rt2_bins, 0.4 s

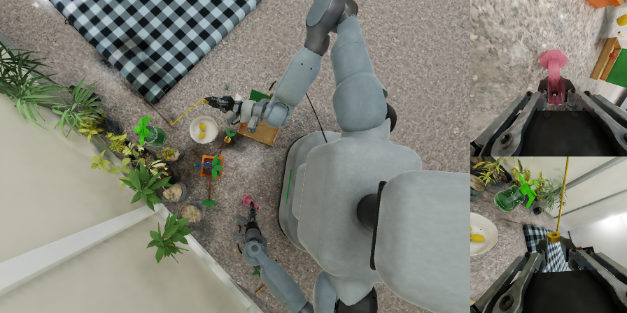R 451 -311 346, 96 -14 -24, 18 -36 92, 24. L 184 130 79, 5 -54 -84, 8 -83 55, 21. Camera 286 -44 1251, 2 -6 -100, -99 -15 -1

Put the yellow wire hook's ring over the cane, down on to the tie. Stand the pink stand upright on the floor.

0 134 159 148 95 95 166 255 140 126 127 137 175 165 255
